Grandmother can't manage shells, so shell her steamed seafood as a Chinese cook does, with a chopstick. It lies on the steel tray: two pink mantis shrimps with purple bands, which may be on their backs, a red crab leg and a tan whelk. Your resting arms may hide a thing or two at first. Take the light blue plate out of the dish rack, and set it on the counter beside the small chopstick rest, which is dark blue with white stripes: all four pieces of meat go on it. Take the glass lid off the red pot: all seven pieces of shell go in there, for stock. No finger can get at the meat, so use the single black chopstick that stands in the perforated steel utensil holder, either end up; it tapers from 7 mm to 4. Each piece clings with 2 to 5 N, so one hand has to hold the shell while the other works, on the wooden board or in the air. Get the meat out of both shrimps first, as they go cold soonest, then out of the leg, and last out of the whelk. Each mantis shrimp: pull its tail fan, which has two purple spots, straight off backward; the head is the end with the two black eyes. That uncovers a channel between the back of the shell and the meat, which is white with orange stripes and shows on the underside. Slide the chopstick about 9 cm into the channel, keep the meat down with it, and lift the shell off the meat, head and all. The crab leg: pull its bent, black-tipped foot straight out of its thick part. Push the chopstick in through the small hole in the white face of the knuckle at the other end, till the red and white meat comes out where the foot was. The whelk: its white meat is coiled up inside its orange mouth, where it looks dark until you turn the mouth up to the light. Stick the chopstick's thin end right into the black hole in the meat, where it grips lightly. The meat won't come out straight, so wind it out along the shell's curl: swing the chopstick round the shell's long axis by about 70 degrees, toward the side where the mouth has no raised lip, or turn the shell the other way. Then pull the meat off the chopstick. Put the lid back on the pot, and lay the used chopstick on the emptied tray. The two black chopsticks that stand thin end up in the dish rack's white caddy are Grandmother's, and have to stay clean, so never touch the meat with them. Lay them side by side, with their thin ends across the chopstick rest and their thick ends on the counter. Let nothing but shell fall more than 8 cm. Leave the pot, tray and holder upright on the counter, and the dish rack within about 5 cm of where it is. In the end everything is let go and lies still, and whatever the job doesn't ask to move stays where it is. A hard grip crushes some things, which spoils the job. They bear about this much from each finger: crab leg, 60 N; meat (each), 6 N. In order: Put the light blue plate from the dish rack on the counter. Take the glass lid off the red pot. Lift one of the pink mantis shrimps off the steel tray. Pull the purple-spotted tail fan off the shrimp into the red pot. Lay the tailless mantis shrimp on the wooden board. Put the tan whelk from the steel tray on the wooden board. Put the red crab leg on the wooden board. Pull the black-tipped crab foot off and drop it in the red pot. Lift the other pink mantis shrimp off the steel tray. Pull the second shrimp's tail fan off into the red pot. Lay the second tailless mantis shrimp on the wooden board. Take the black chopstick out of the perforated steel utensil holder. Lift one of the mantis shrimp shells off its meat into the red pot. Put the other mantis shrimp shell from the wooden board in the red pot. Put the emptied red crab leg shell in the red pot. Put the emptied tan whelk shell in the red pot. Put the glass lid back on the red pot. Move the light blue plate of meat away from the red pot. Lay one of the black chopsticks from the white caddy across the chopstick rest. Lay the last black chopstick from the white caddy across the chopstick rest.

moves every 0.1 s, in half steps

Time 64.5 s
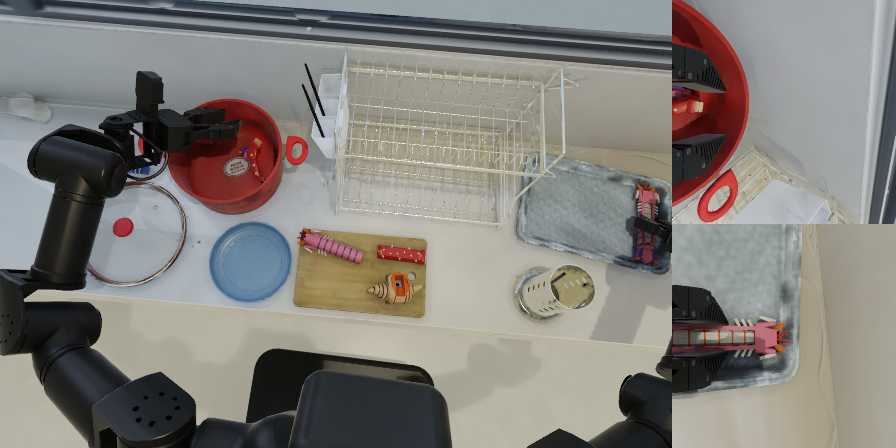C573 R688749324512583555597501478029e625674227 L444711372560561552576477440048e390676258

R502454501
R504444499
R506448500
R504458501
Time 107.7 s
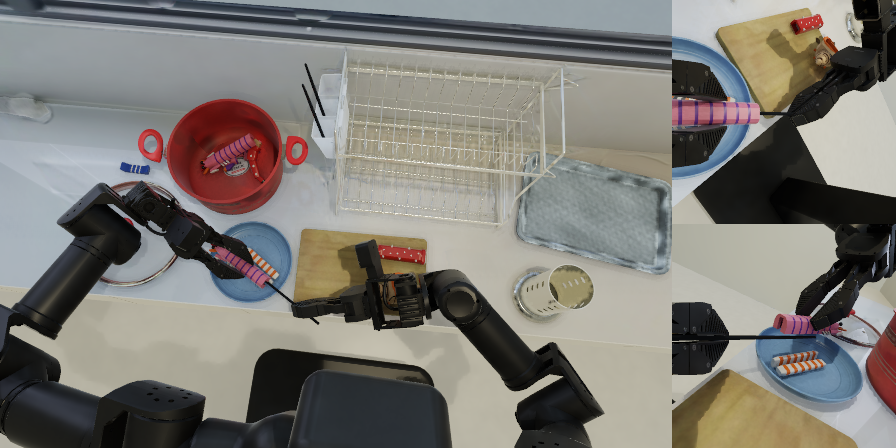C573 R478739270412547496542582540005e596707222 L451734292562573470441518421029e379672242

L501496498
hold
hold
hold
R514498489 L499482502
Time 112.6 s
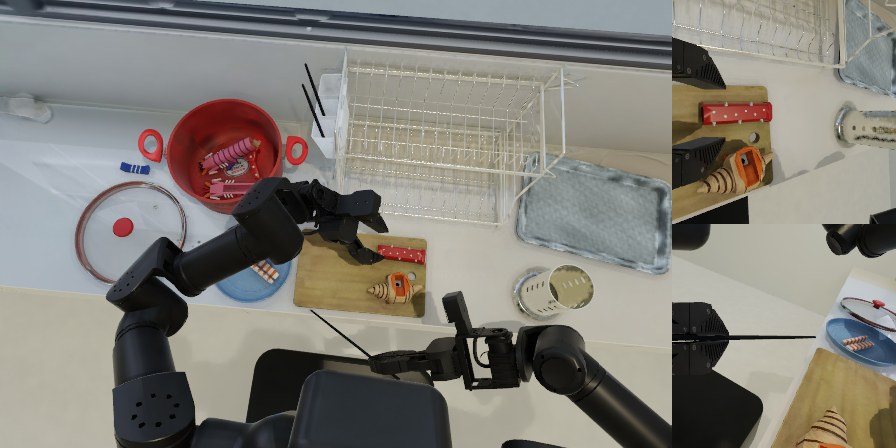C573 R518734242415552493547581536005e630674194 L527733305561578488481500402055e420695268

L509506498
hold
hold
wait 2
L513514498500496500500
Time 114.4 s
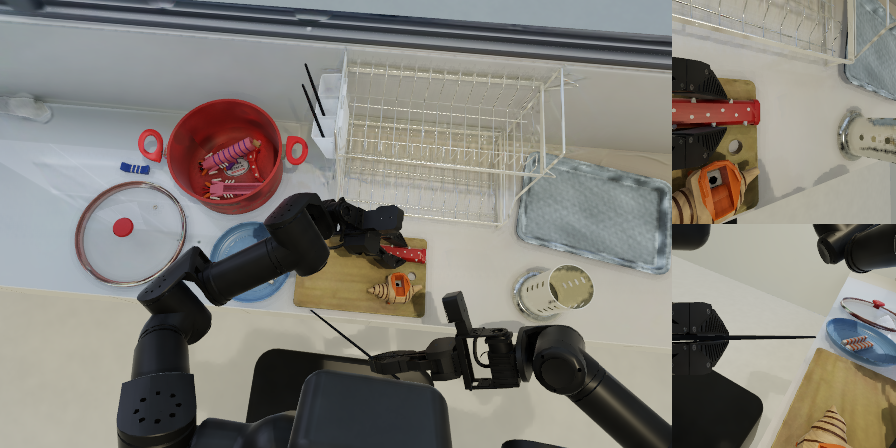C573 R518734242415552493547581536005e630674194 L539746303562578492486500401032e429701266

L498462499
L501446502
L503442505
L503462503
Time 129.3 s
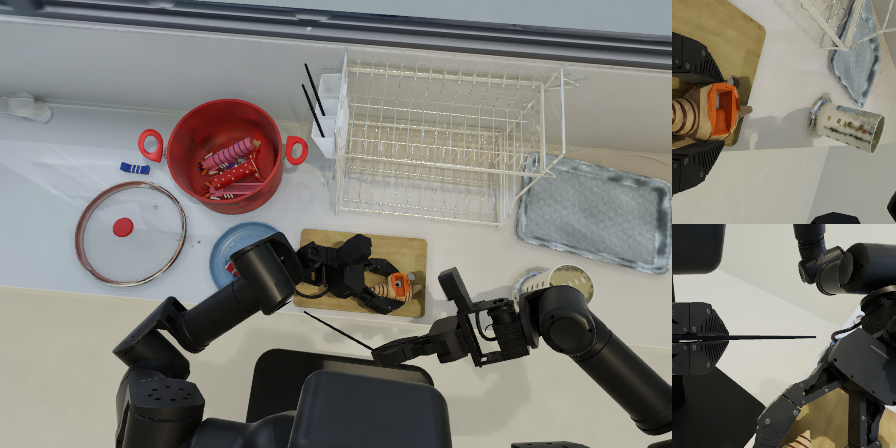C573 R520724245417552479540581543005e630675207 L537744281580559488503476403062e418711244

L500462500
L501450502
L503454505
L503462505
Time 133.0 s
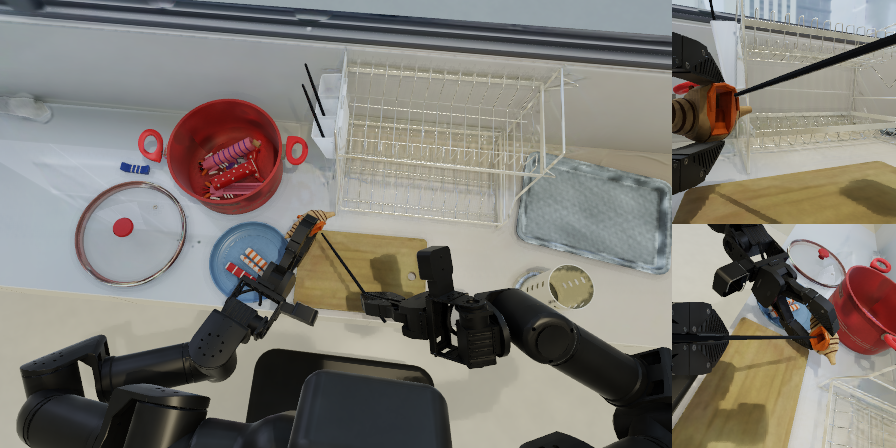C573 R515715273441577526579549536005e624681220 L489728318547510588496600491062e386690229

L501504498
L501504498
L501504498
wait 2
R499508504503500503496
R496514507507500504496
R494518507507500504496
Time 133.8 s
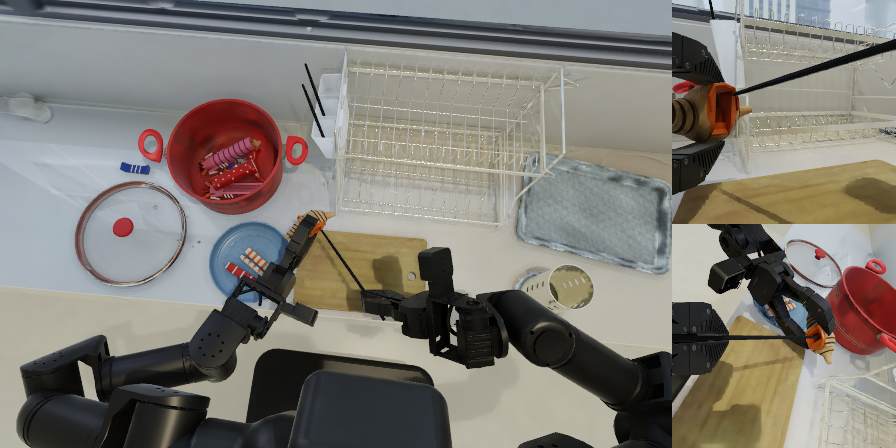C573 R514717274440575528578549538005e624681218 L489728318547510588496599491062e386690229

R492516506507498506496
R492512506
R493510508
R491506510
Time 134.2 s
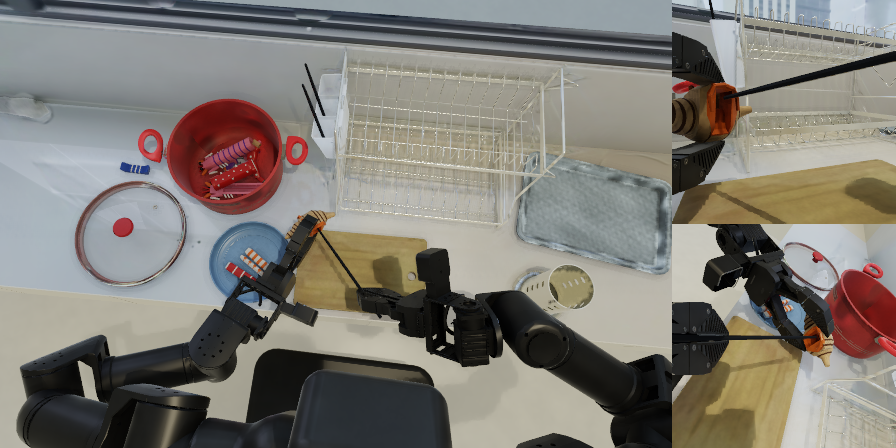C573 R512719276438573529577550539005e624683217 L489728318547510588496599491062e386690229

R492502512
R492502512
R490502512
R490502512
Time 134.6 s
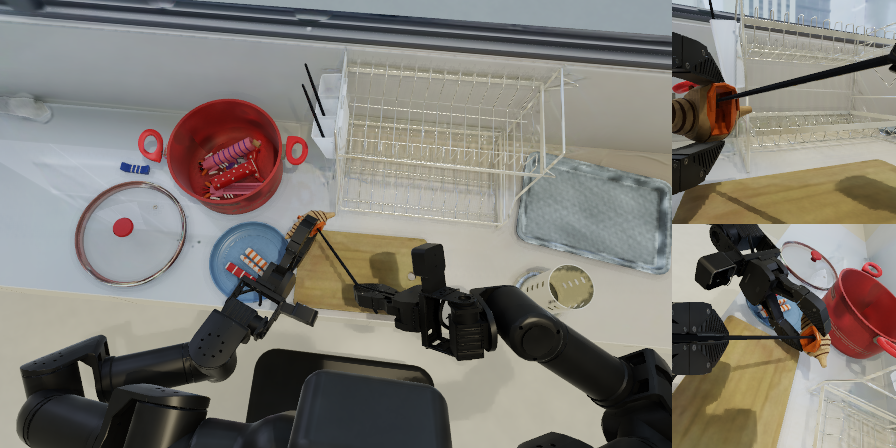C573 R511720278438573529577550539005e622685219 L489728318547510588496599491062e386690229

R492500512
R492502512
R492502512
R492502512
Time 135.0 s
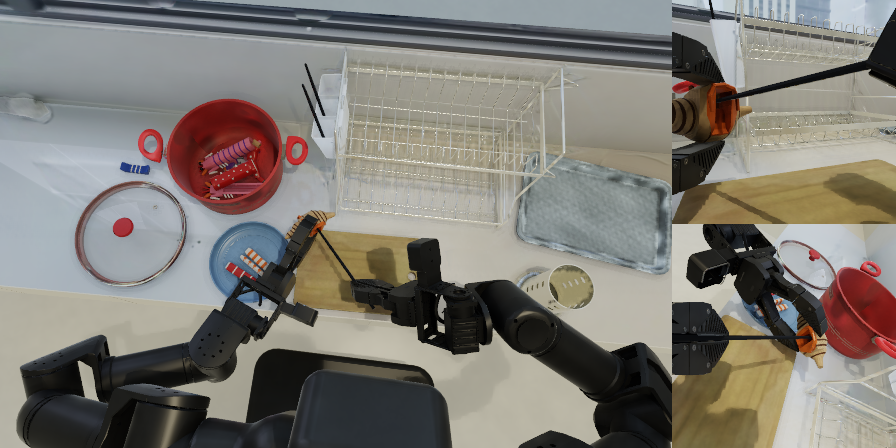C573 R509720280438572529577550539005e620687222 L489728318547510588496599491062e386690229

R492500512
R492502512
R492502512
R493500508 L500500500493500496490
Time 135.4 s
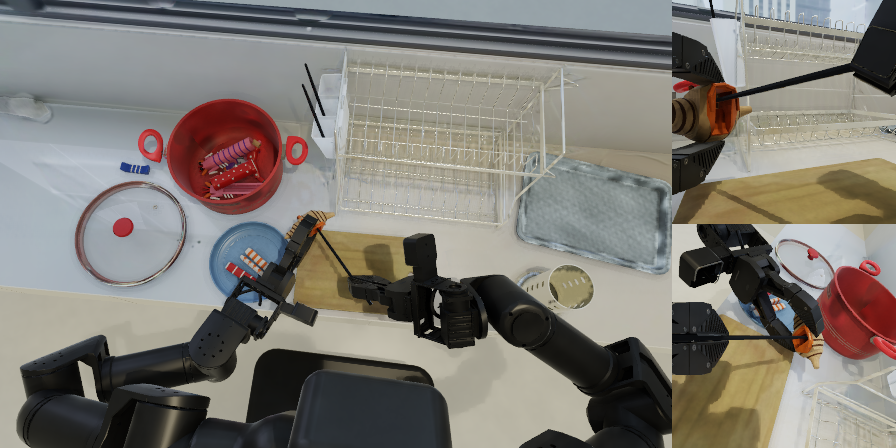C573 R508721282438573529577550539005e618688223 L489729318547511588496599490062e385690229

R496498505 L501500498486500490490
R497496503 L500498500477498485490
R499496504 L499498502470498481490
R499496504 L499496502469498478490
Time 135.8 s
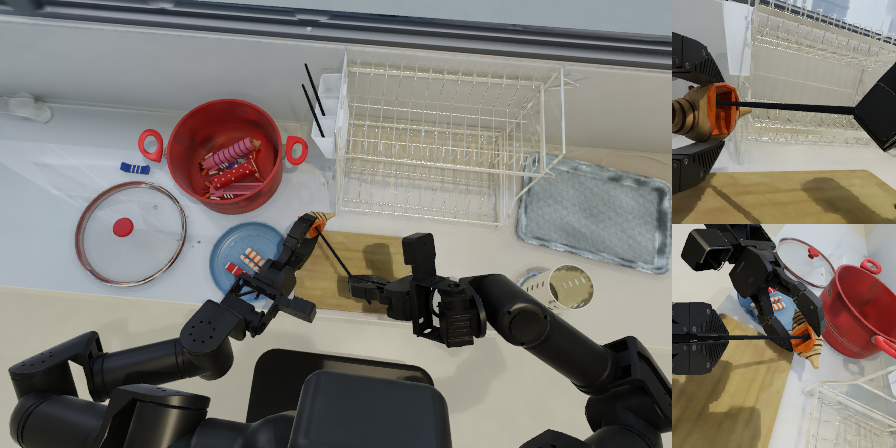C573 R508721282438573529577550539005e618688224 L489729318548522585508596472062e384687230

R499494504 L498496501469498478490
R498496501 L499496502469498478490
R498496501 L499498504469498478490
L499498502469498478490
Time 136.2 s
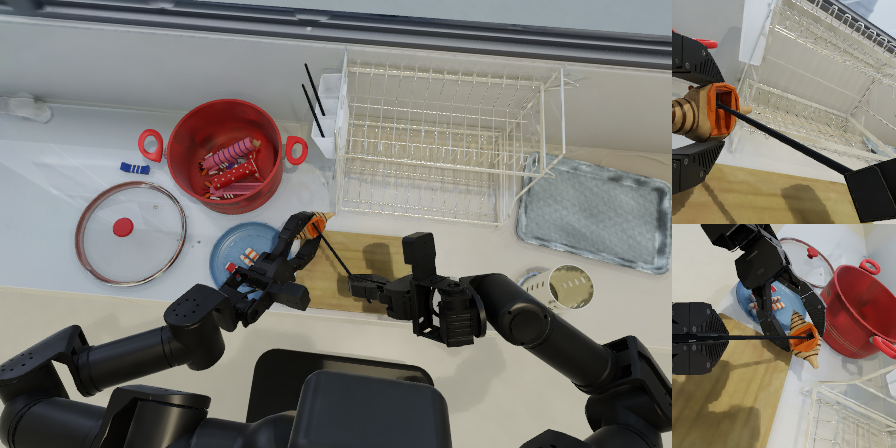C573 R508721283438573529577550539005e618688224 L489730318551533579523583450062e381683230

L498498501469498478490
L498500501468498480490
L498502501466498480490
L498502501466498480490
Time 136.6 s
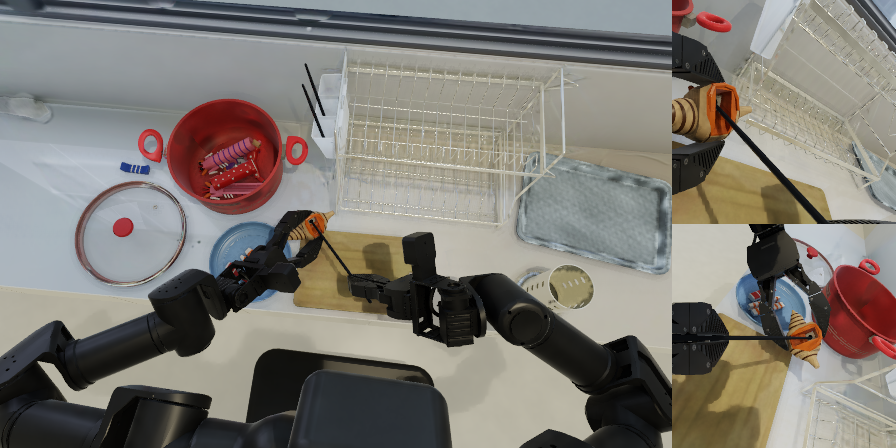C573 R508721283438573530577550539005e618688224 L489730318556543571536564432062e380681231

L498504501466496480490
L496504501466496480490
L498502501469498478460
L498504501469498478460
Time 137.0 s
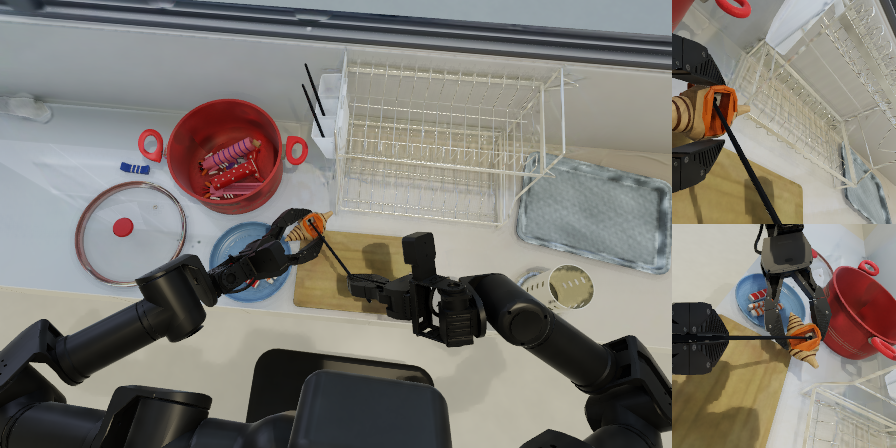C573 R508720283438573530577550539005e618688224 L489731317562550560545540420060e380680230

L498506501466496480460
L498504499466496480490
L498502499469498478490
L498502501476498483490
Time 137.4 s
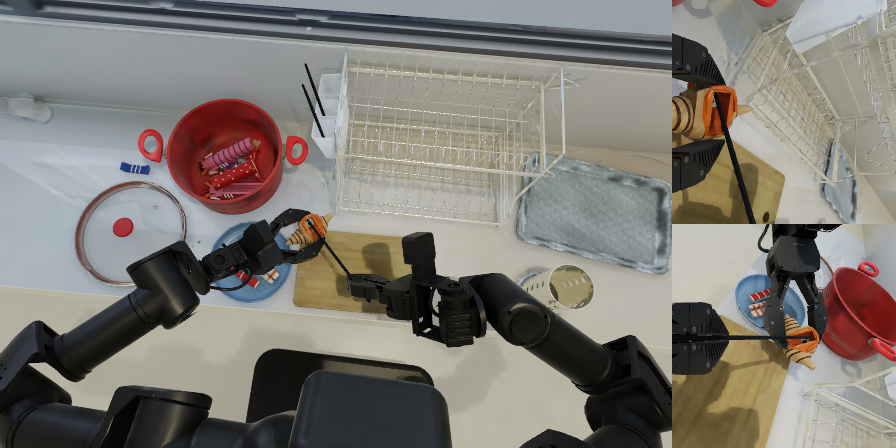C573 R508720283438572529577550540005e618688224 L490732316569553549550513415060e380682230

L496500507481496488490e509518496
R502496501 L499498504489498495490e507514496
R502488501 L498496506
R503480503 L499496504
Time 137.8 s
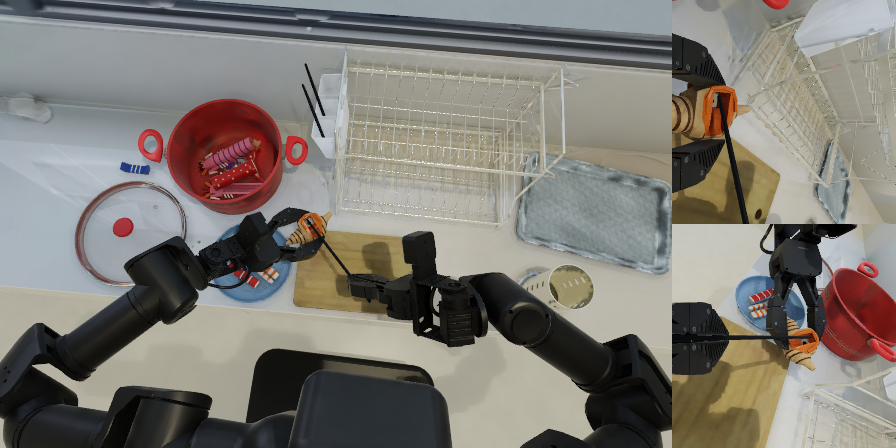C573 R508719283438572529577550540005e618688225 L490732316571554546552505415060e381684229

R503474505 L499496504
R503470505 L499496504
R501466504 L499498502
R500466506
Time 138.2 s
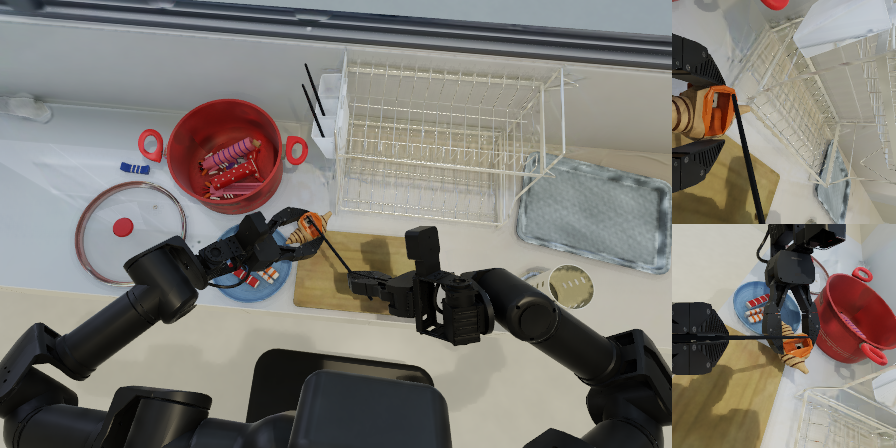C573 R508713283438573529577550539005e618686228 L490732317571554546552505415060e381684230

R500468506
R501480504
R501494502
hold
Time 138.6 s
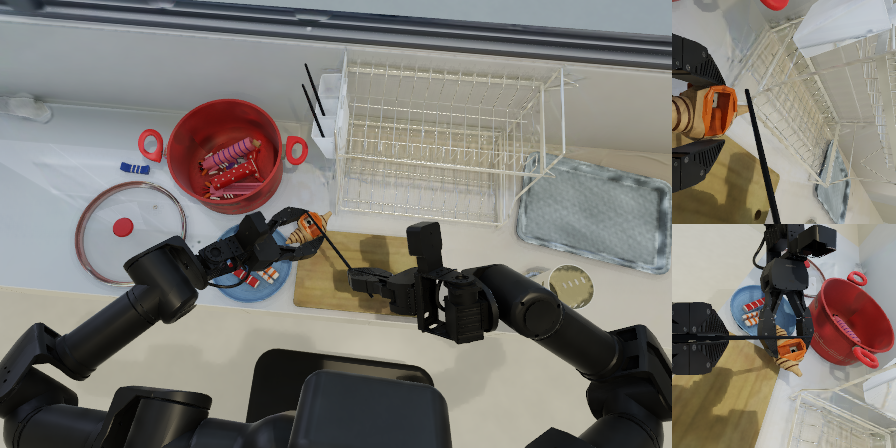C573 R508709284438572529577550540005e618685229 L490732317571554546552505415060e381684229

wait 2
R504502493499502502496 L500500500507500504490
R508504486497502503496 L500498500514500508490
R512508474492504506496 L504498495527502516490
R515508471491506508496 L504500493533502522490
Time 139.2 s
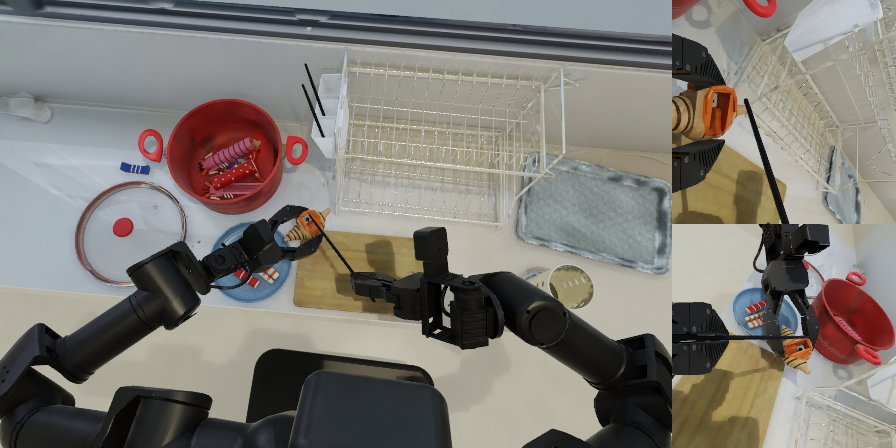C573 R509709281436571529576554537005e621684225 L489731318565552555551523417060e381683229

R516510465489504509496 L507500490536502525490
R517512463489504509496 L505500491538502526490
R519512464489506509496 L506500487538504526490
R517514463489506509496 L505500489540502526490
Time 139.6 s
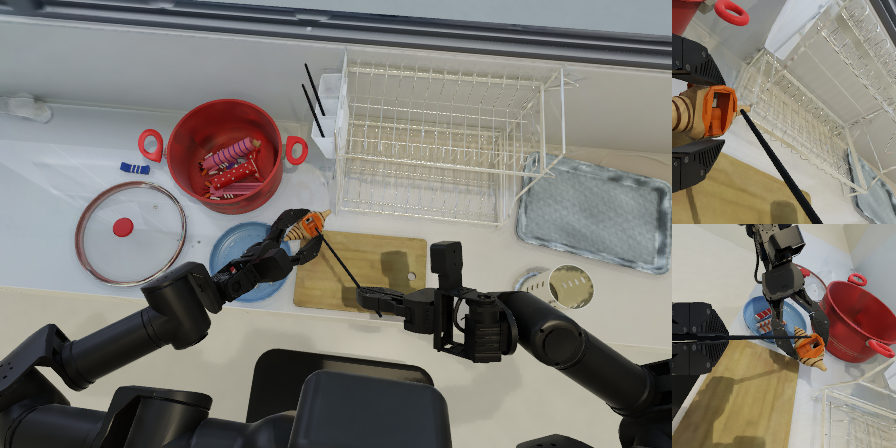C573 R512711274431568526572562530005e626680215 L488731318556546569543555429060e381682229

R514516473489506509496 L507500490540502526490
R511516478491506508496 L510502488538502526490
R505516489491504508496 L507500490538502526490
R499518496491504508496 L507502490538504526490
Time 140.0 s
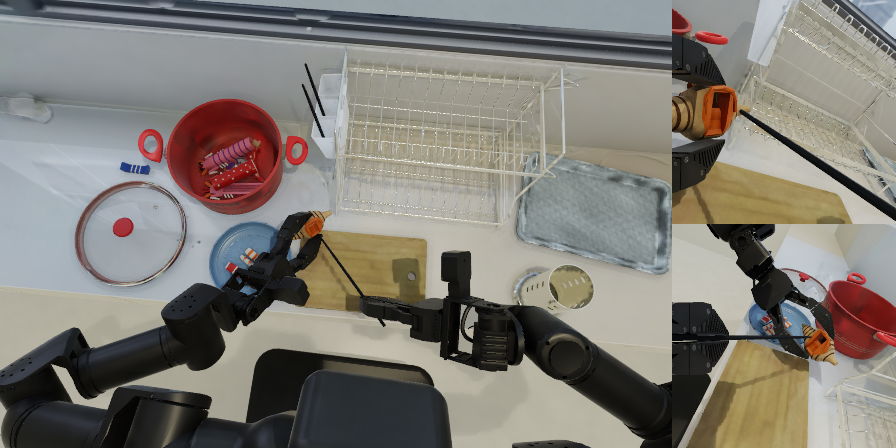C573 R513713271428564525569568524005e629676209 L489730318548533581529582450060e382685229

R496518507492504506496 L507502492537502523490
R493518510494502507496 L505506491535502523490
R491514510496500507496 L505508491526502518490
R491512510497502503496 L502508494517500513490
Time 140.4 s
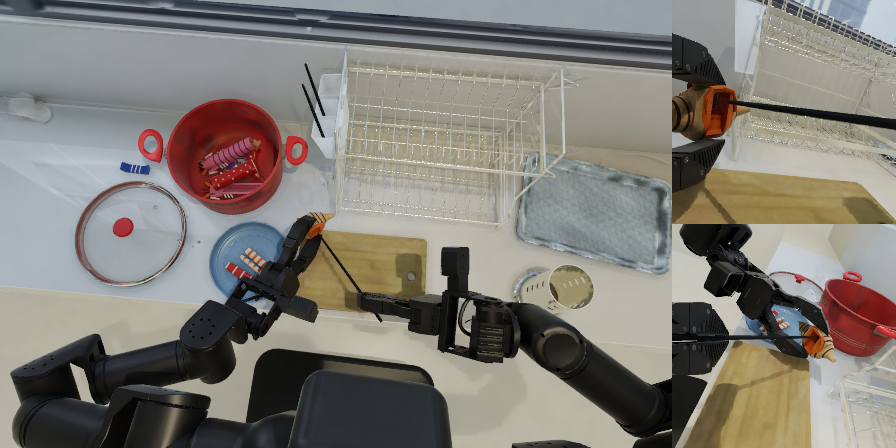C573 R512715273425562524566572521005e628679208 L489730317545520587516594470060e385689228

R494508505e489520503 L501502496508500507490
R498504501 L503502497
hold
hold
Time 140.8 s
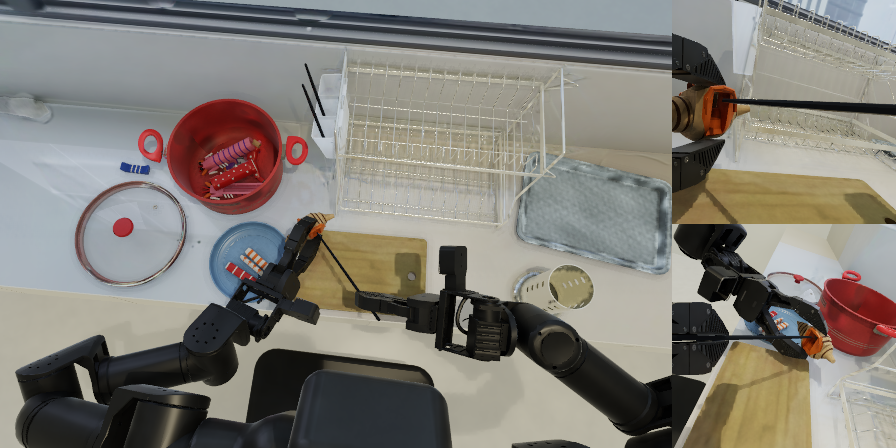C573 R511716274425562524566572520005e627681209 L490730317545519587514595472060e385690228

hold
hold
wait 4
R498502508
R494502513498498499496
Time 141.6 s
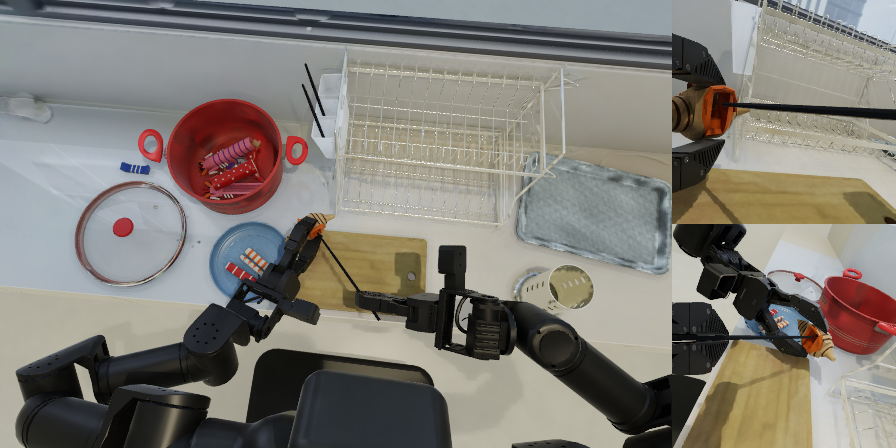C573 R511717274426562524567572520005e626682209 L490730317545519587514595472060e385690228

R491502516
R491500516
R492500512
R492500512
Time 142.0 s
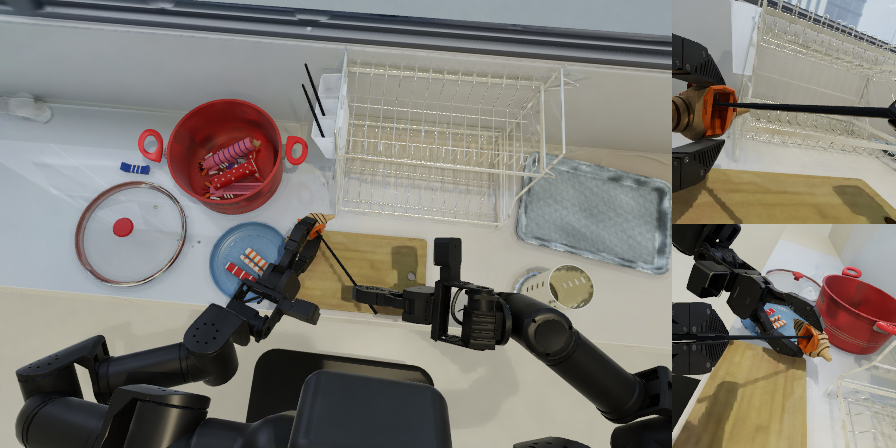C573 R510717277426563523567572520005e624685212 L490730317545519587514595472060e385690228

R493502510
R493502510
R493502510
R492500512
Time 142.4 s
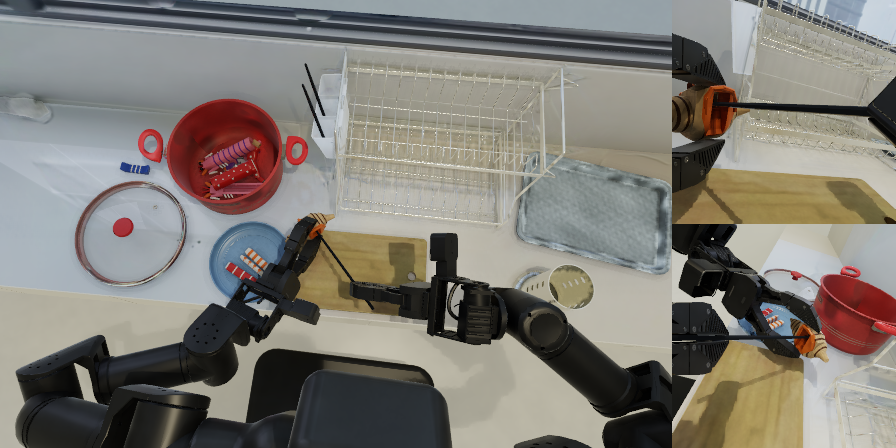C573 R509718279425563523566572520005e622686214 L490730317545519587514595472060e385690228

R493502510
R492502512
R492500512
R492500514 L505496497
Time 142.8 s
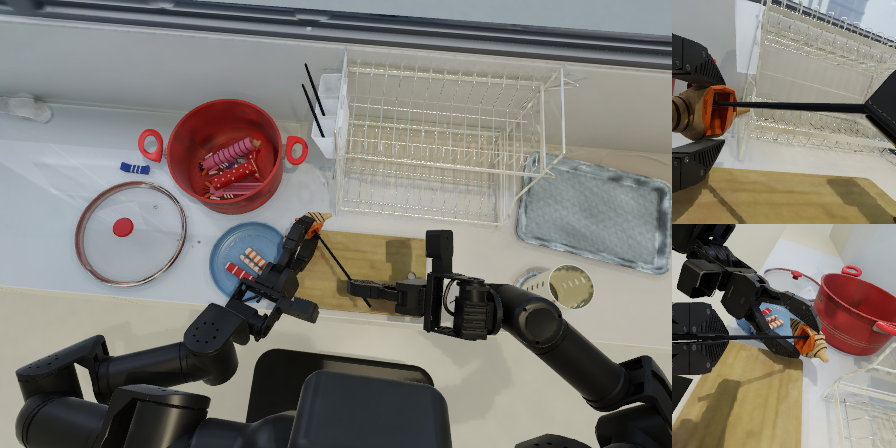C573 R507719280425563522567572520005e620688216 L488731318544520588513595472060e385690229

R494498513 L507494496
R497498510 L510494493
R500498508 L513494491
R500498508 L513494491
R500498508 L513494491
R500496508 L513494491
R500496508 L511494491
R500498508 L511494491
R500498508 L513494491
R500498508 L513494491
R500496508 L513494491
R500496508 L513494491
R500498508 L513494491
R503494503 L513494491
R507492498 L513494491
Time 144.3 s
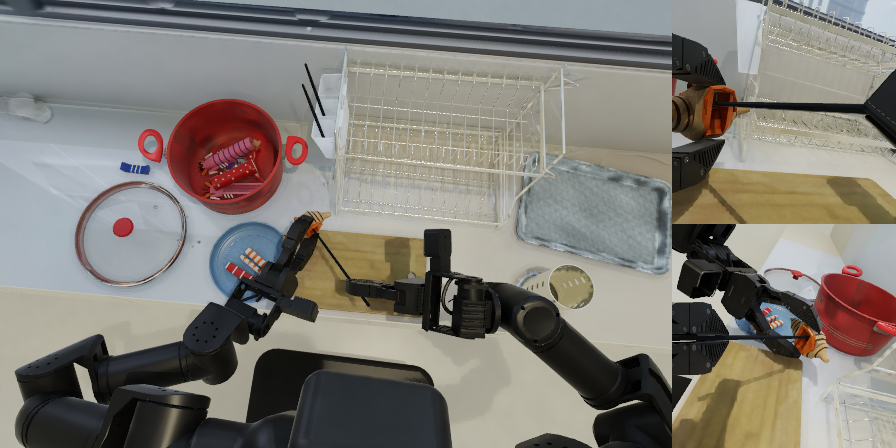C573 R507719280426563522567572520005e620688216 L488731318544520588513595472060e385690229

R510492495 L511494491
R509492492 L508498494
R507492490 L503500497
R507492490
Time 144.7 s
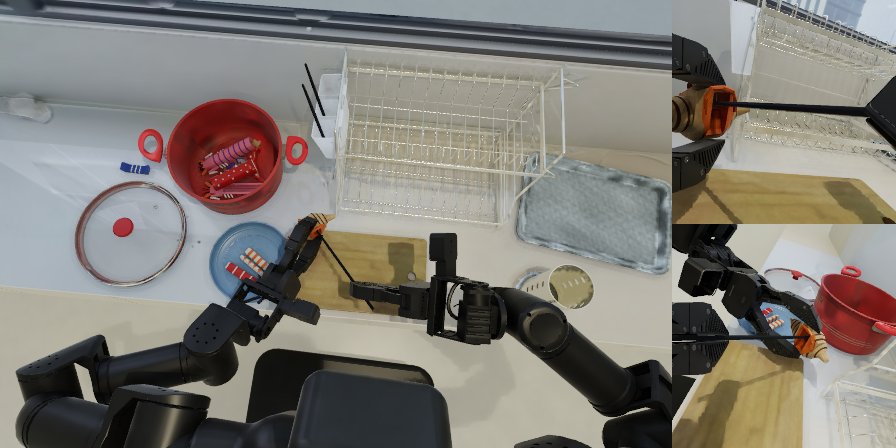C573 R509718279426563523567572520005e622686214 L490730316545519587514595472060e385690229

R504494493 L495502503
R501496496 L495502503
R498496499 L495502503
R498496499 L495502503
L498502501
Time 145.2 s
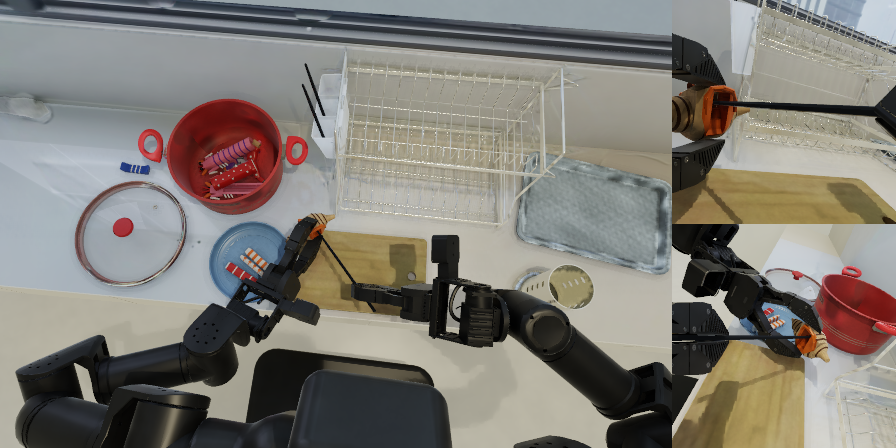C573 R509717278426563523567572520005e623685213 L490730316545519587514595472060e385690228

L498500501
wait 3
R497500503
R496502505
R496504507
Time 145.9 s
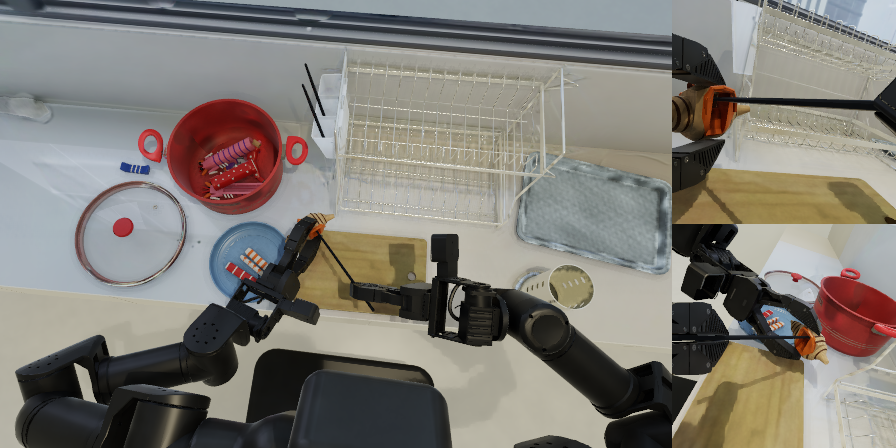C573 R509717278425562523566572520005e623686214 L489730317545519587514595472060e385690228

R496506507
R496506507
R496506505
R499504504
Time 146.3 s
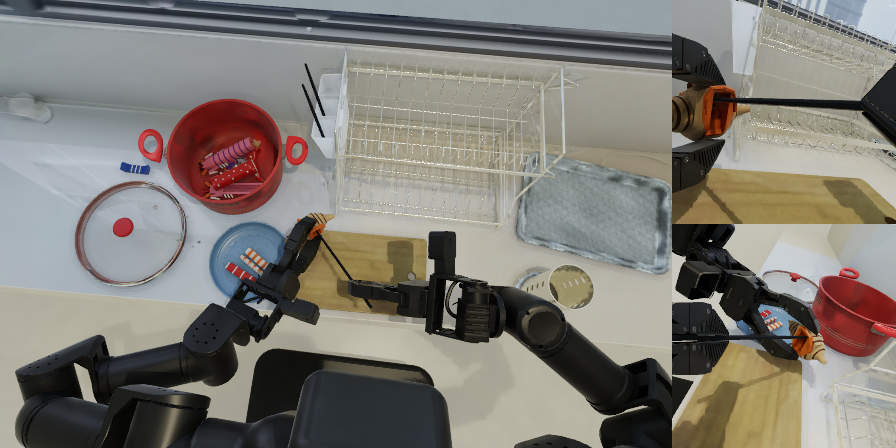C573 R508717280425562523566573520005e621687215 L489730317545519587514595472060e385690228

hold
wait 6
R497502503
R496502505
R496502507
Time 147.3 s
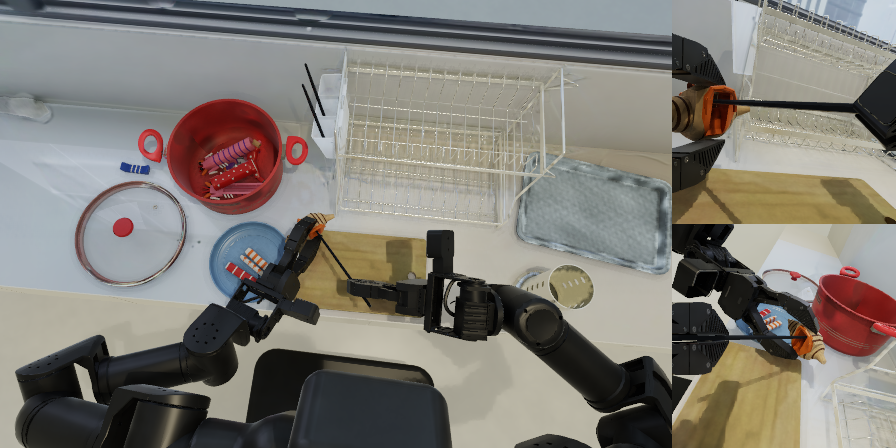C573 R507718280425562523566572520005e621688216 L490730317545519587514595472060e385690228

R496502507
R495504509
R495504509
R498504506
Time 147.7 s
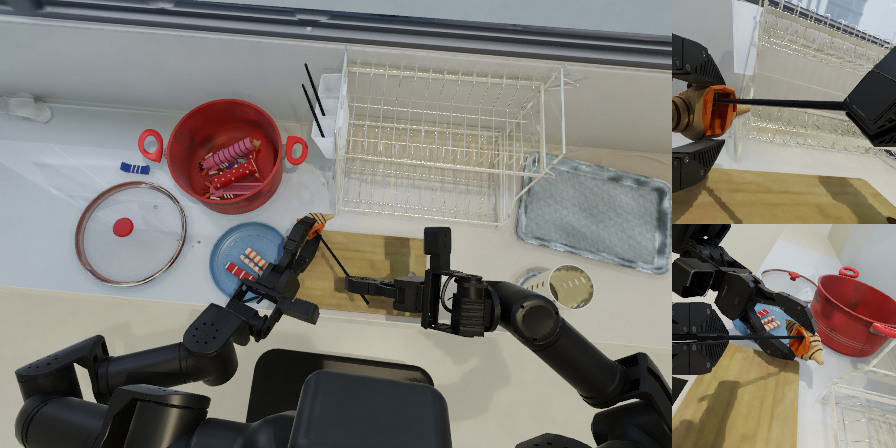C573 R506718282425562523566572520005e620689217 L489730317545519587514595472060e385690228

hold
L502500501493500494490
L502502501486500490490
L499500502479500486490
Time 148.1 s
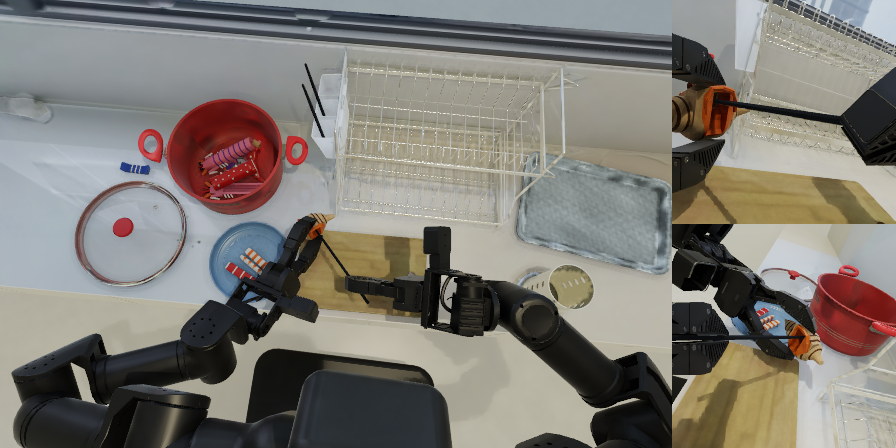C573 R506719282425563523567572520005e619689217 L490730317546523586519592465060e385689229

L497500503472500483490
L494500505470498483490
L496498505472498481490
L497498503472500481490
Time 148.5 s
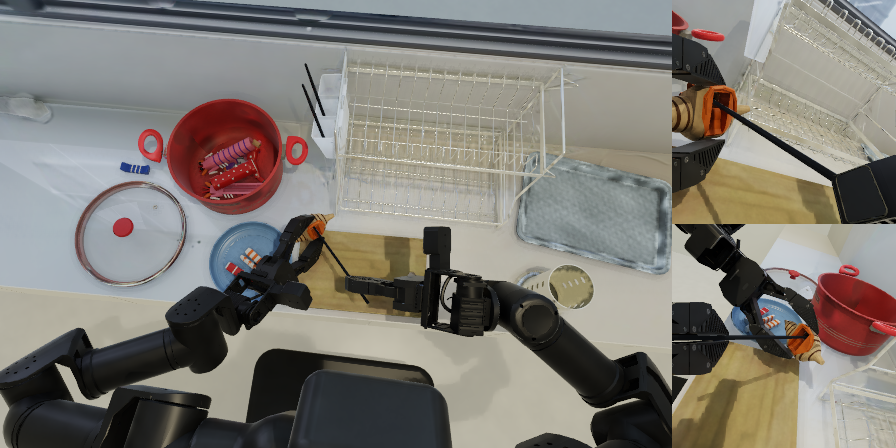C573 R506719282425563523567572520005e619689217 L490731317550535579531578446060e382685229

L494500505472500481490
L494502505472498483490
L494504505472498483490
L494506505472498483490
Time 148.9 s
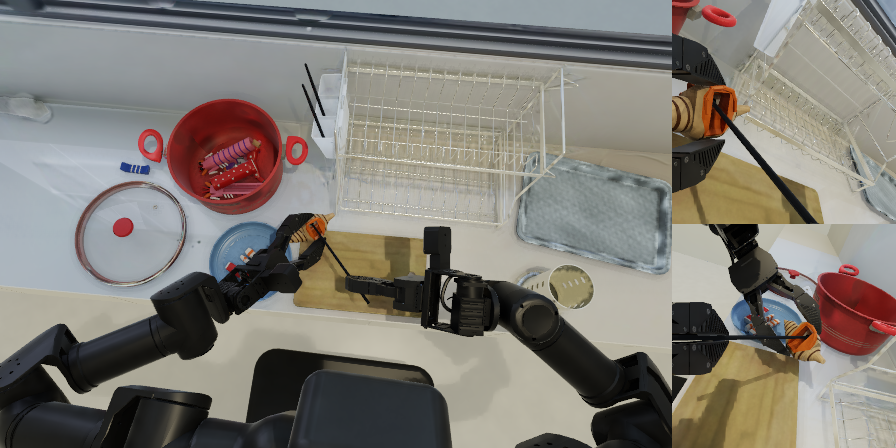C573 R507719282426563523567572520005e619689217 L490731316555544571541560431060e381682229

L492508506470498483490
L493506504470498483490
L494506505472498483490
L494506505472498483490
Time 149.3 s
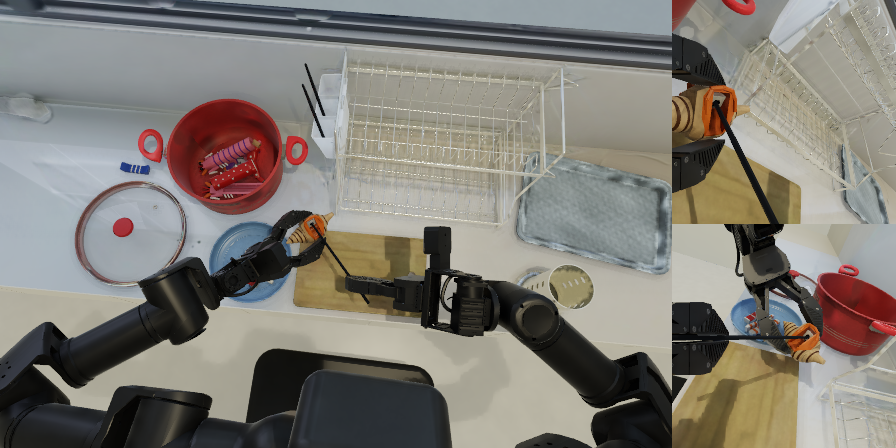C573 R507719282426563523567572520005e619689217 L490732316561550561548538421060e380682230

L495508503470498481490
L495506503470500481490
L495508503470498481490
L495508503470498483490e511520497
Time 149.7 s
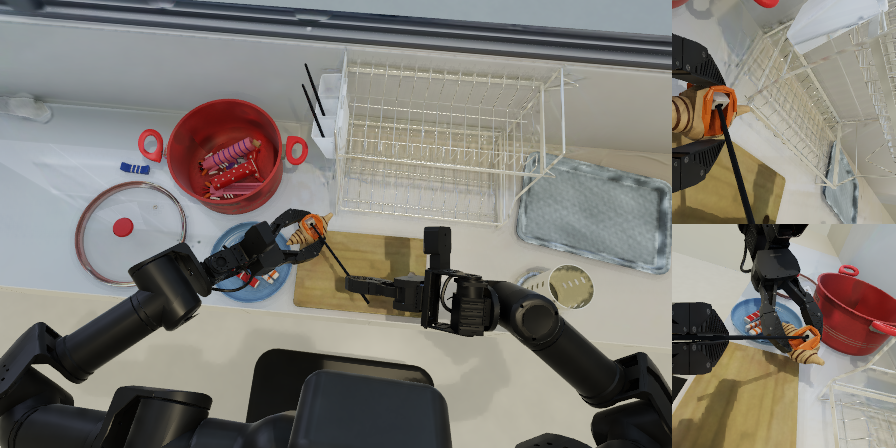C573 R507719282425563523567572520005e619689217 L490732316569553550551513415060e381683229

L498506501470498483490
L498506501468498480490
L497506503468498480490
L497506503475498486490
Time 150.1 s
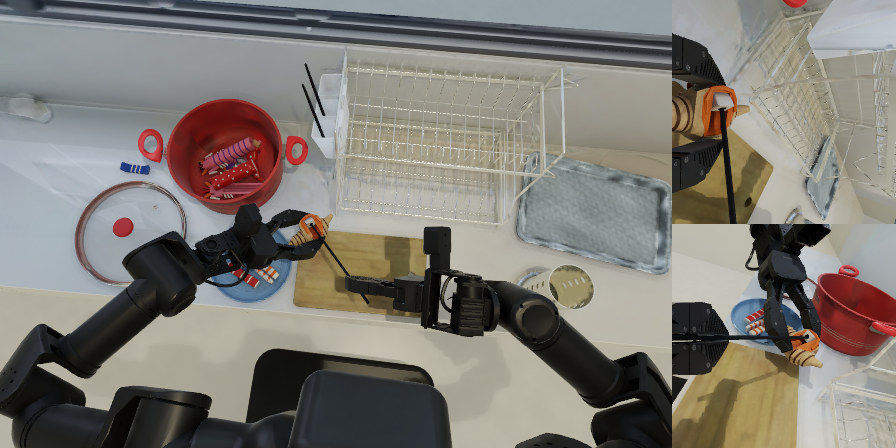C573 R506719282425562523566572520005e619689217 L490733315576553538552487416060e383686230

L496502505482500489490
L499500504490500493490
L496502505
hold
